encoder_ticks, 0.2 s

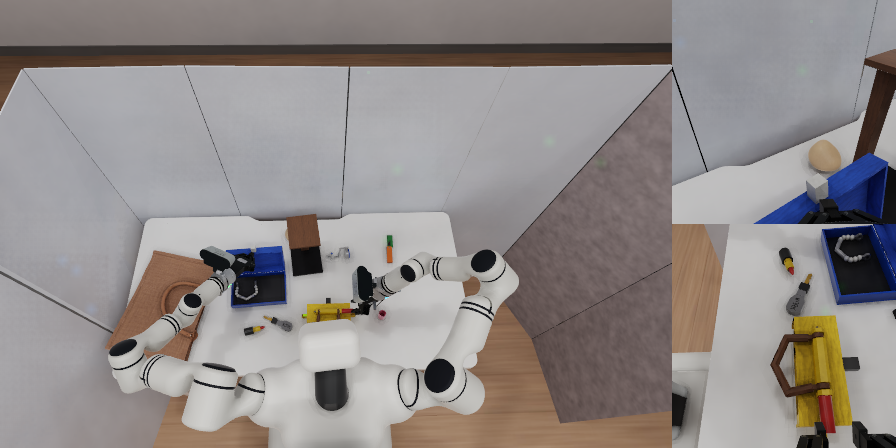R joints 74 65 1 94 -54 25 -53, 291 -84 141, 0 42 -91, 100 0 0, 28. L joints -20 -71 -43 -81 41 -1 73, 472 258 145, 73 -36 -58, -44 -90 0, 0. Camera -106 12 1395, 49 -3 -87, -3 -100 2
2895,2785,2065,3116,1431,2335,1439,28,1826,1237,1557,1127,2514,2033,2874,0

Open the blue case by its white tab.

2895,2785,2065,3116,1431,2335,1439,28,1851,1217,1502,1147,2531,1949,2909,0
